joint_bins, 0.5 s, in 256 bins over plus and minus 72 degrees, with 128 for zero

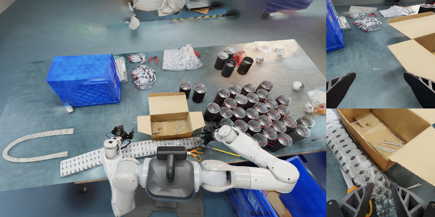R joints -63 13 39 -130 59 25 23, 308 -233 159, 31 46 -83, 85 -53 2, 30. L joints 116 -80 -123 -135 5 49 -50, 358 296 168, 79 -22 -56, -28 -96 -2, 82. Camera -136 32 1288, 51 1 -86, 1 -100 0

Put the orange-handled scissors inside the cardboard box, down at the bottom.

106 118 112 123 102 119 107 94 128 128 128 128 128 128 128 255
